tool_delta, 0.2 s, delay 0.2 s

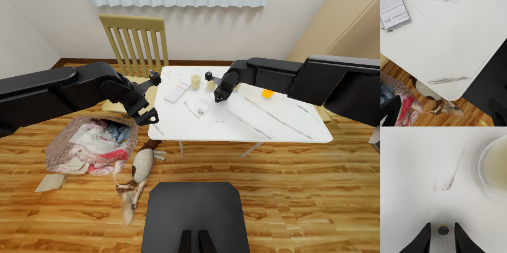R 139 455 423, -19 98 11, 50 0 87, 26. L -148 347 265, 28 94 19, 57 0 -82, 99. Base. Camera 468, 0 87 50, 100 0 0

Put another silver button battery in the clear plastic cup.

R501499500501500499488 L500500500500500500501 B500500500
